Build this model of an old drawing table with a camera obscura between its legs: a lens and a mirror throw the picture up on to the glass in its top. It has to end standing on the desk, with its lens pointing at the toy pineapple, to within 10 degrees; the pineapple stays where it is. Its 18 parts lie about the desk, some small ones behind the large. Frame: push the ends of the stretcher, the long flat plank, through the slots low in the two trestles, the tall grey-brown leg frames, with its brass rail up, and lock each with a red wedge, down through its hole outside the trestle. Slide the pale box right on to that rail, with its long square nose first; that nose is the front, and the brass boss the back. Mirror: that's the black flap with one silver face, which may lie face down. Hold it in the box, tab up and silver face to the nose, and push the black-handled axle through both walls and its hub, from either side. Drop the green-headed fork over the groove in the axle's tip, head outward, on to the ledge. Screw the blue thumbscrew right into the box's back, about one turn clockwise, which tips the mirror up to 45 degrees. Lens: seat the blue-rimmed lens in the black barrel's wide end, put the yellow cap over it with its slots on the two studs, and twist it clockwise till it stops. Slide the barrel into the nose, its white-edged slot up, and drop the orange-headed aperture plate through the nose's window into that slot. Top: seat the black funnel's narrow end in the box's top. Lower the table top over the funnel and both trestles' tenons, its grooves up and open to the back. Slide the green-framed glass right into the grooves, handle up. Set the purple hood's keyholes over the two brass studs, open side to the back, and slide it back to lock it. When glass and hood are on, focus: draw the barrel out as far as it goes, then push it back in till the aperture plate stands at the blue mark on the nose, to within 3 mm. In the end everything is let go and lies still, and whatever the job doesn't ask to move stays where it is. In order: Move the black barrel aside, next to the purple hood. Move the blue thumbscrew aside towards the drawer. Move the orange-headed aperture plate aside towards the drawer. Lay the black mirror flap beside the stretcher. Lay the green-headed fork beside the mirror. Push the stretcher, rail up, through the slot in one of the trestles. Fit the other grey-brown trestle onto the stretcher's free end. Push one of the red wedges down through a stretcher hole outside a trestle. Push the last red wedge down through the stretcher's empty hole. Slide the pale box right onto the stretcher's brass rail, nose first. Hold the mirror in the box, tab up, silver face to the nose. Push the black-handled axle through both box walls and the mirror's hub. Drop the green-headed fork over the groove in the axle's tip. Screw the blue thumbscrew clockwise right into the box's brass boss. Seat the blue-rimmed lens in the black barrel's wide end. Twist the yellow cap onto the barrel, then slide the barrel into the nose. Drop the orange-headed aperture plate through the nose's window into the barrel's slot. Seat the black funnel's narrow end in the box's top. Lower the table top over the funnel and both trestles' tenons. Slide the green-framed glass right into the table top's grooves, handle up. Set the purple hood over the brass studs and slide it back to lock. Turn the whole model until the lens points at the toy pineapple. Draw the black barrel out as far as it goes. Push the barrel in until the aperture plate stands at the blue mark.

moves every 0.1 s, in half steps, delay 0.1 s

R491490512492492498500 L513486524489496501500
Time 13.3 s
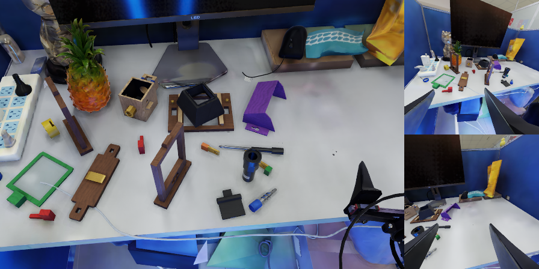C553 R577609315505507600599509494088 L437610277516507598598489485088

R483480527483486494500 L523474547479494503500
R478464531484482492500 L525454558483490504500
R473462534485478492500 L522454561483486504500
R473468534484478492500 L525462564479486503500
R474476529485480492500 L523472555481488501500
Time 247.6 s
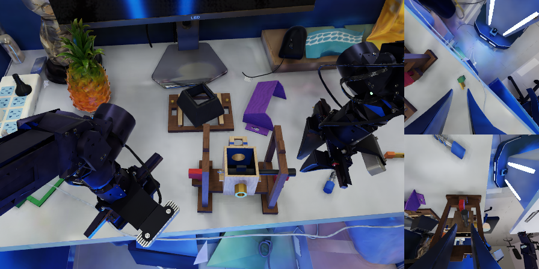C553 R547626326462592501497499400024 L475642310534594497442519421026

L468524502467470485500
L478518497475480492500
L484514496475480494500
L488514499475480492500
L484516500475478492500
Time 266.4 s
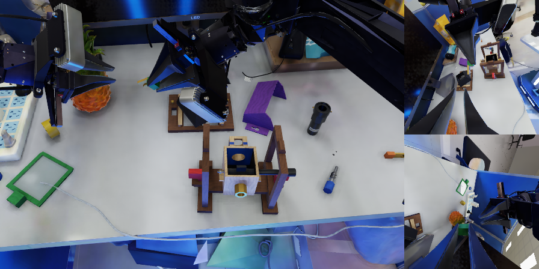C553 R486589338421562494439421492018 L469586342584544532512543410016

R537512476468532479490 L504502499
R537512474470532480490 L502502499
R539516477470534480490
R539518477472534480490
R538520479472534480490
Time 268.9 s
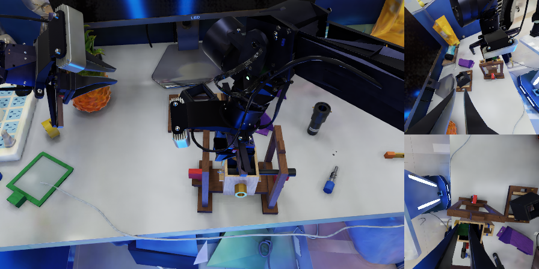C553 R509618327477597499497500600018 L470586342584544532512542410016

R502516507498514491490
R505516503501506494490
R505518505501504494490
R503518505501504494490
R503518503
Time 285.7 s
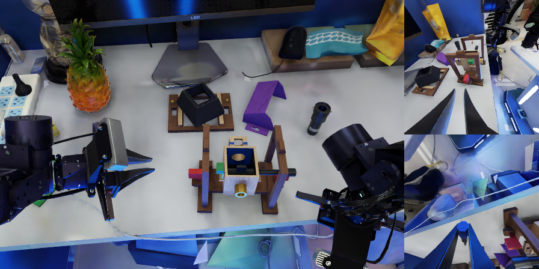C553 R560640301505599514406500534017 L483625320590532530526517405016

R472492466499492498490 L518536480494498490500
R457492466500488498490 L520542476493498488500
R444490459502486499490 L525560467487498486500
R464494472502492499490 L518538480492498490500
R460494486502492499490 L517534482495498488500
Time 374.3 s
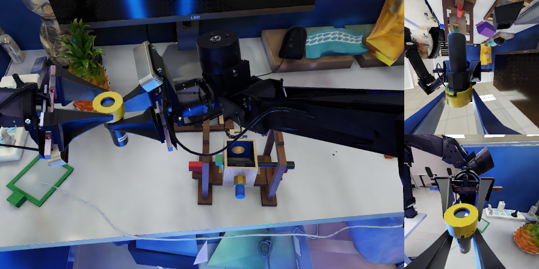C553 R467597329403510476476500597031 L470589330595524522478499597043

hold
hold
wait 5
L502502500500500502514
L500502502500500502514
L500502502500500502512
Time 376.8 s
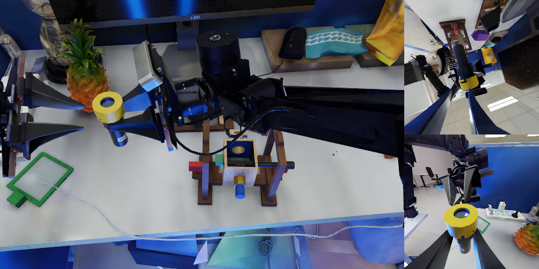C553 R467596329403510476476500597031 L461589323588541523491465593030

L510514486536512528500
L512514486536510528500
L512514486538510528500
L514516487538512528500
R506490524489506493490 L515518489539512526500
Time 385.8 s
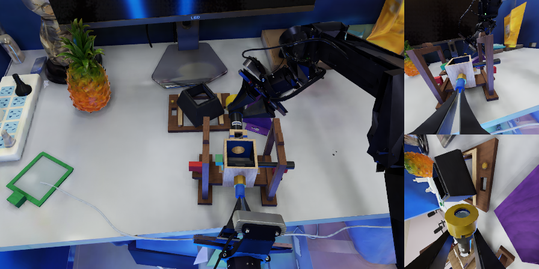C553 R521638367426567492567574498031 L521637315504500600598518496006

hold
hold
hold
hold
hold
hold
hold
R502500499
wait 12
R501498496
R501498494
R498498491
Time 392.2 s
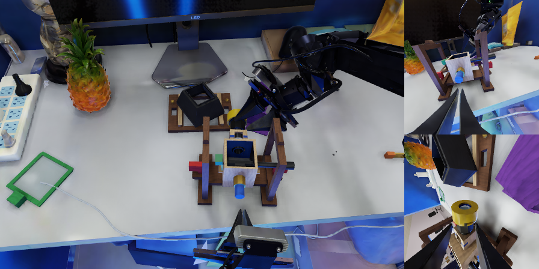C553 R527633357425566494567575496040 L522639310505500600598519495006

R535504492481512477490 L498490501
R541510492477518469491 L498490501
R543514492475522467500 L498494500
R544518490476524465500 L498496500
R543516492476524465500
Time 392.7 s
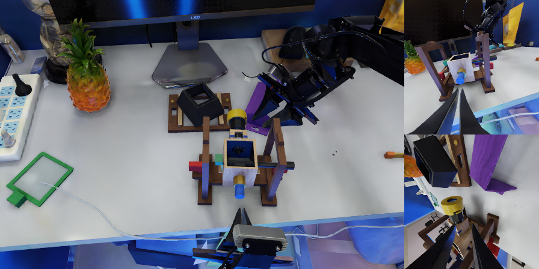C553 R536634356442581492580555476028 L521637310504500600598519496006

R544516490478526465500
R544518490478526464500
R546520489478528464500
R546518491481528462500
R546522491481528462500
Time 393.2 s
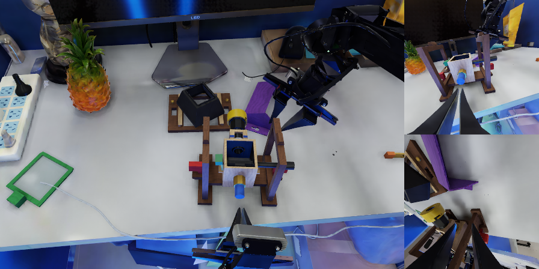C553 R544636355461591490584531456028 L521637310504500600598519496006

R546522491483526463500
R548522490485528461500
R548520490485528461500
R548518490488528460500
R548518490488528460500
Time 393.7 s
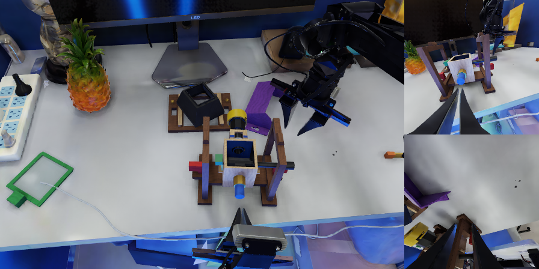C553 R554638354487598487577502436028 L521637310504500600598519496006

R550518490490528458500
R550520490492526459500
R552518489494526457500
R552516489496526458500
R554516489499526456500
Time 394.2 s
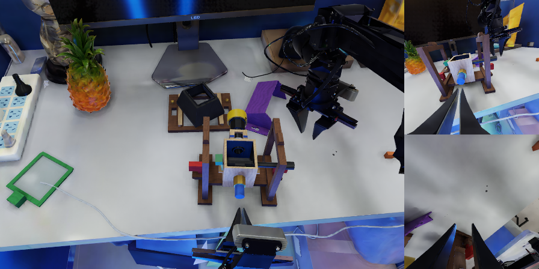C553 R563641353510598485562482423028 L521637310504500600598519496006

R554518489499526456500
R554518489501526455500
R554516489503524455500
R556516490506522454500
R556514491507522454500
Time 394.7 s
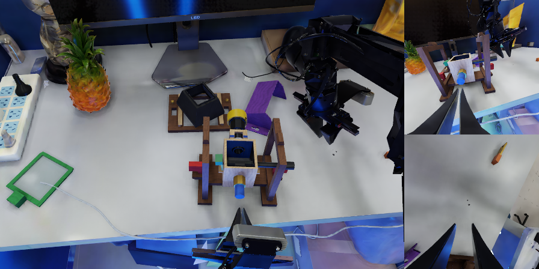C553 R573644352536592484539470413028 L521637310504500600598519496006

R557514494510520453500
R557512494512518453500
R557512494514518452500
R555510493516516453500
R557510494518514453500
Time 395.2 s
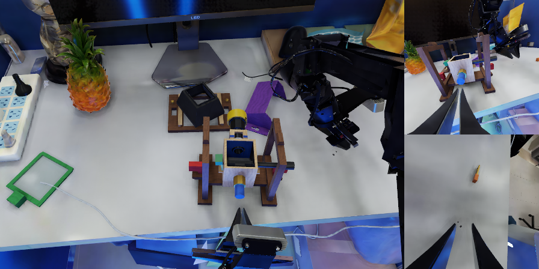C553 R583647350560579485515470406028 L521637310504500600598519496006

R559508496518512453500
R559508496520510454500
R557508496522508454500
R552506497523506458500
R548504500520504462500
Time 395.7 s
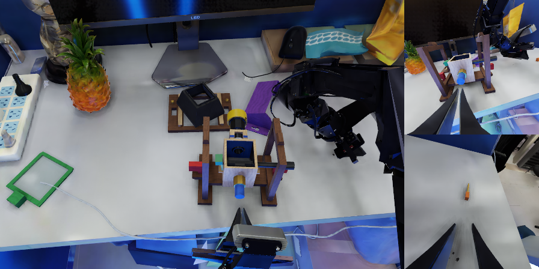C553 R594649349580560491500484401028 L521637310504500600598519496006

R541500500517502467500
R527498499510500478500
R523498498507498481500
R523498498507498481500
R527498499507498479500
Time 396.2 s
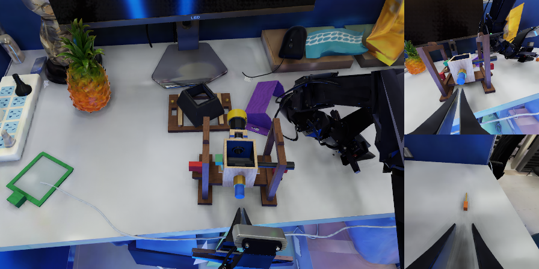C553 R598650349587550494497494400028 L521637310504500600598519496006

R527498501508498477500
R525500498508498477500
R521498497507498481500
R517496498503498486500
R512496501501498490500
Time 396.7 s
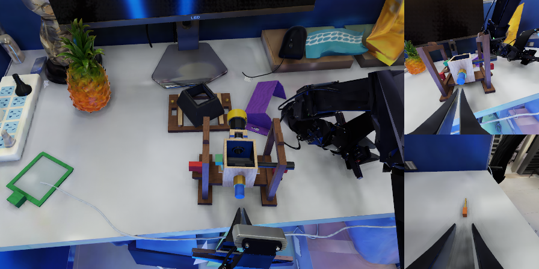C553 R602651349591542497496501400028 L521637310504500600598519496006

R508494500498498491500
R509494498496496491500
R509494498496496491500
R509494498496498491500
R506496500498498493500
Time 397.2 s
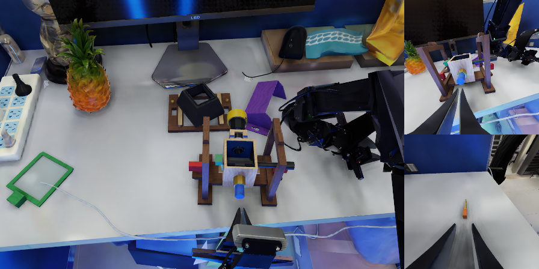C553 R603651349592540498497501400028 L521637310504500600598519496006

R504498499
hold
hold
hold
hold
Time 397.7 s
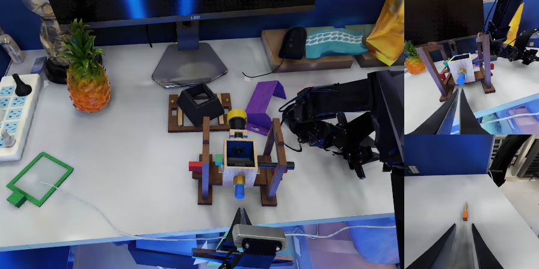C553 R603650349592538498498501400028 L521637310504500600598519496006

R511506499
R519510499
R522512502
R517506504
R514504503
R508500502
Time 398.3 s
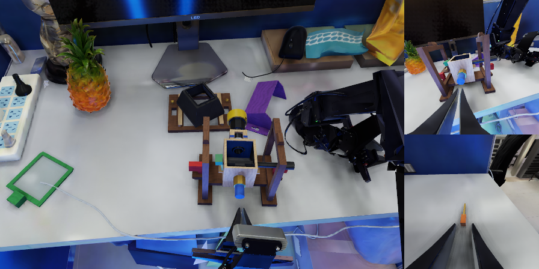C553 R607653348592538497497500400028 L521637310504500600598519496006

R509500504
R511498505
R514502503
R510502502
R504502501501502502473
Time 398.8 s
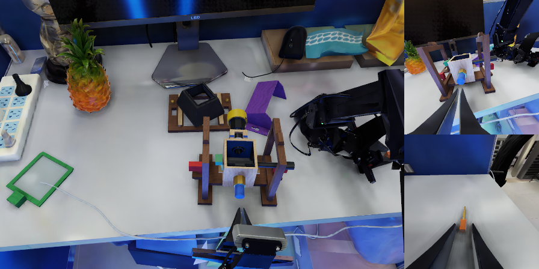C553 R610654349593537498498500400028 L521637310504500600598519496006

R498502500501502504473
R496502499501502504486
R496502499501502504493
R496502501501502504493
R498502501501500502493
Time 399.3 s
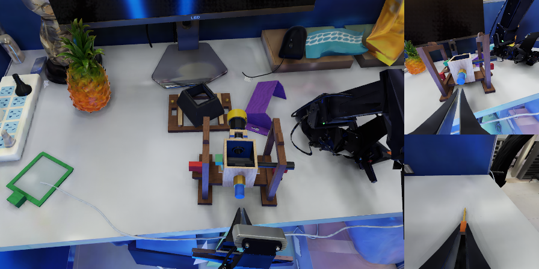C553 R610653349593537498497500400008 L521637310504500600598519496006

hold
hold
hold
hold
R497476503503500505493
R496450507502500507493
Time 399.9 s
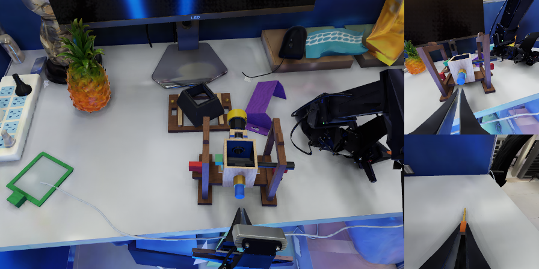C553 R610653349592539498497501400008 L521637310504500600598519496006

R487424526510498517493
R482416539514498526493
R466420543518496534493
R457426539516494535493
R447434532513494536493
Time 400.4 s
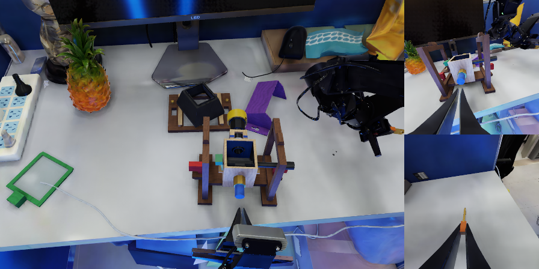C553 R604636357580559505496514401009 L521637310504500600598519496006

R439436528513492538493
R432440522511492538493
R431444520511492538493
R428448515511492538493
R427450510511492540493
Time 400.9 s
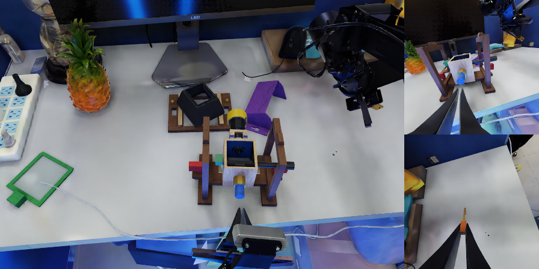C553 R587623363556581517497523403009 L521637310504500600598519496006

R428454508509492539493
R430458507507492539493
R454474503504494524493
R452474502504494526493
R441470504504494532493
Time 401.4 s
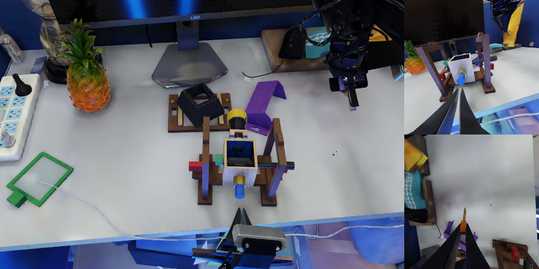C553 R572616364530592524496526404009 L521637310504500600598519496006

R456474503504496524493
R455478499504494526493
R445476498504492532493
R428470500504490540493
R426470500504488540493
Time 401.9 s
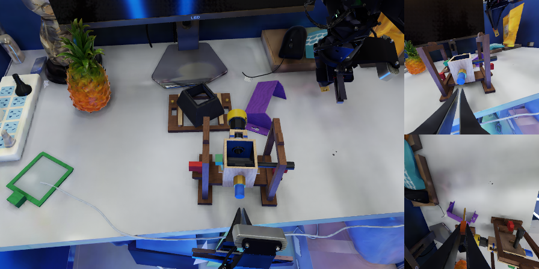C553 R559610364503596527495527404009 L521637310504500600598519496006

R423476493499490529493
R424478491497494520493
R420484488497496514493
R452498492496498507493
R455502489494500507493
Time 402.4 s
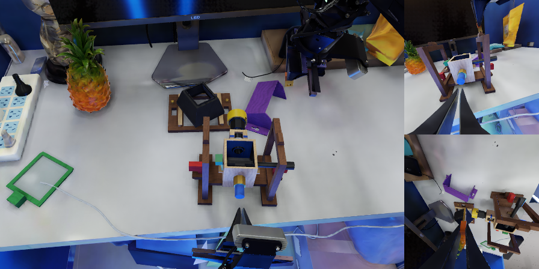C553 R541606362484596524497524403009 L521637310504500600598519496006

R446506484492500508493
R429508478489498510493
R448506485492498506493
R460516479487500509493
R458528469482500514493
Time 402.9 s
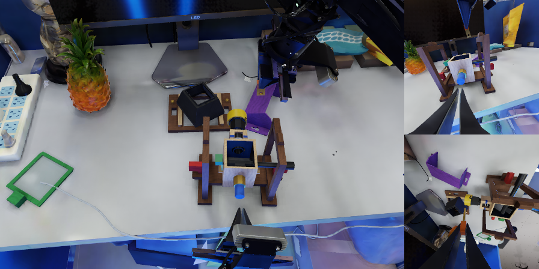C553 R529607357477596518497517402009 L521637310504500600598519496006

R452536463480500515493
R465522477489500512493
R481520485491500510493
R492524483491502510493
R494524482491502510493
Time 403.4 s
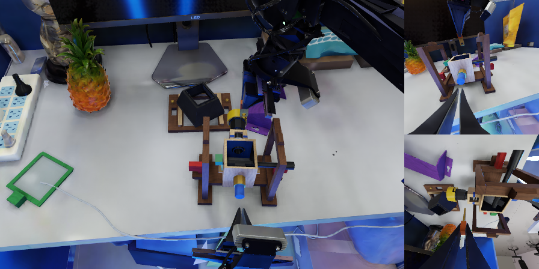C553 R522616349467594503497502400009 L521637310504500600598519496006

R493518488494502509493
R494512492496502507493
R495510495497502505493
R499508498
R500510500
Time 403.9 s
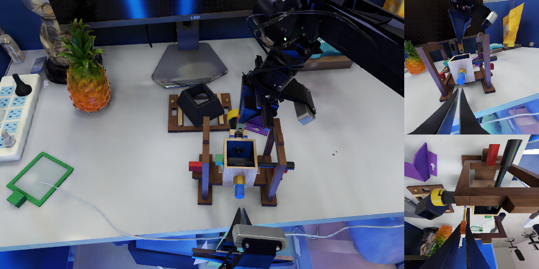C553 R521619346464593499497497400009 L521637310504500600598519496006

R500512502501500502493
R500512502
R499506504
R501498504
R501496504
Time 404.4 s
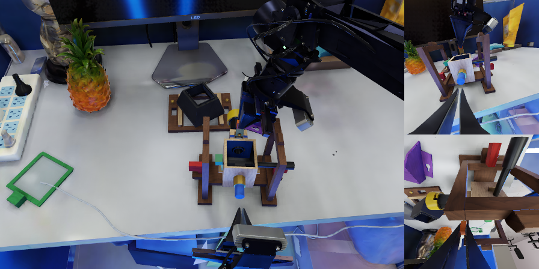C553 R521622346463593499496497400009 L521637310504500600598519496006

R501496504
R501496504
R500496502
R500496502
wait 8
L491498494497506514518
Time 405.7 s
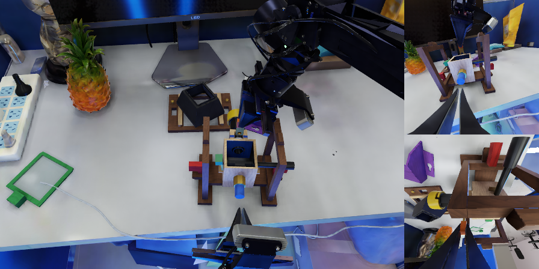C553 R521621346463593499496498400009 L521637310504500600598519496006

L481498485493514527518
L476494488489520536518
L473496493486522538509
L469496500484522537500
L468498502482522537500
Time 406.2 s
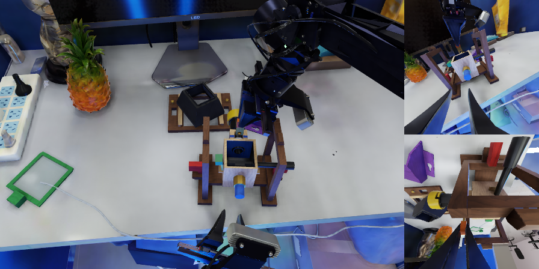C553 R521621346463593499496498400009 L514635307518512598588542478030

L466496510481522534500
L466496512477524533500
L463496517475526533500
L462496519474526530500
L463498524472526530500
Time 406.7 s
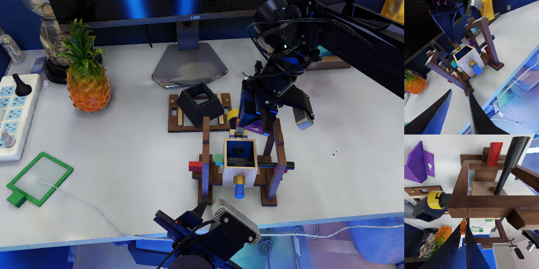C553 R521621346463593499496498400009 L506631310529531590573554458030

L462498527470528528500
L463494532467528523500
L464494534466528520500
L466494535465530518500
L468494535463530515500
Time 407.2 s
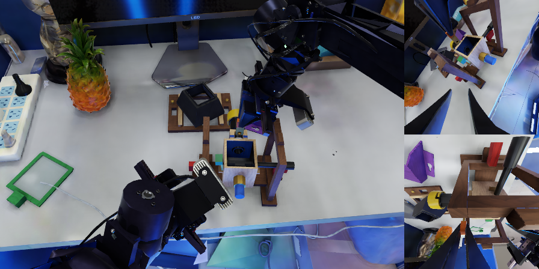C553 R521621346463593499496498400009 L496626321540558571551550430030

L470492538462530511500
L474496537459528506500
L479502536458528502500
L485502533459526498500
L492506515470518496500
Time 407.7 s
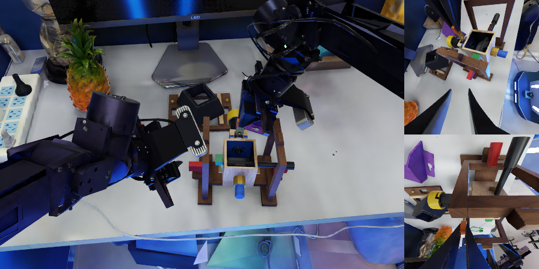C553 R521621346463593499496498400009 L491622332549573547536532412030

L498506510473516493500
L502502515473516491500
L499500520476514490500
L498504508481510495500
L503504503483508494500
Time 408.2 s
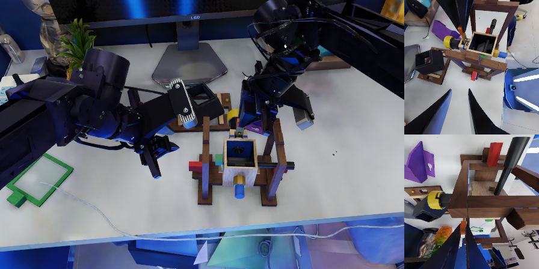C553 R521621346463593499496498400009 L491622337557577530529515406030

L507502506484506492500
L504504507484506490500
L502504507484506490500
L505502505484506490500
L505502505484506492500
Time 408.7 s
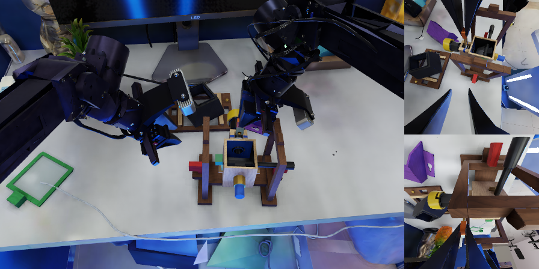C553 R521621346463593499496498400009 L492621340562576521526505404030

L504504499489506495500
L501506494493504496500
L500502494495502497500
hold
hold
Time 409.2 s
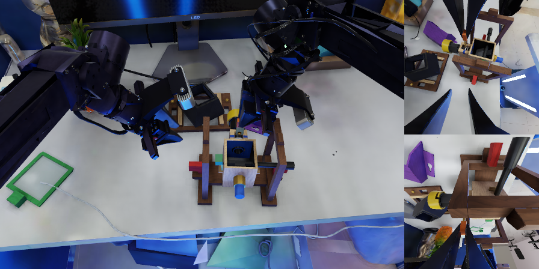C553 R521621347463593499496498400009 L492621341563575517525501403030

L501504496
hold
hold
hold
hold
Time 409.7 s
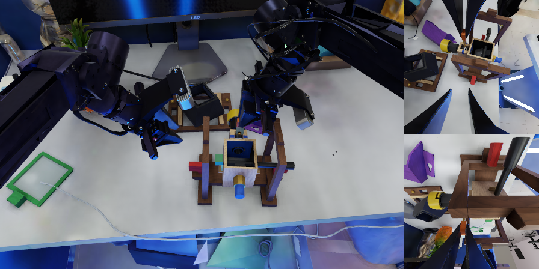C553 R521621347463593499496498400009 L493622340564575515524499403030

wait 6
R500506500499502498493
R498512500500502494493
R498516500500502494493
R499518498
R500516498
R500512498
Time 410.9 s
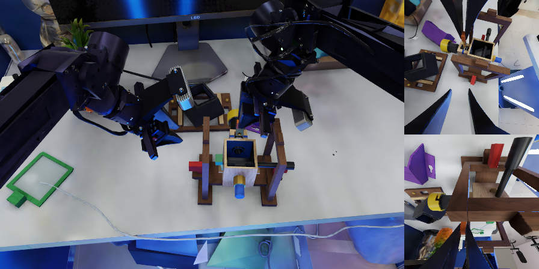C553 R521623347465594500496499400009 L493622340564575515524499403030

R500508500
R500508498
R500508498
R500508498
R500506498
R500506498
hold
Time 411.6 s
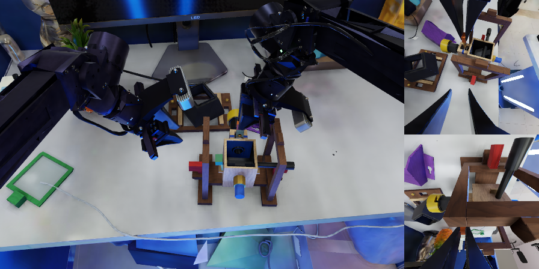C553 R521624346465594500495498400009 L493622340564575515524499403030

hold
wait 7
R500504500
R500506500
R500508500
R500508500
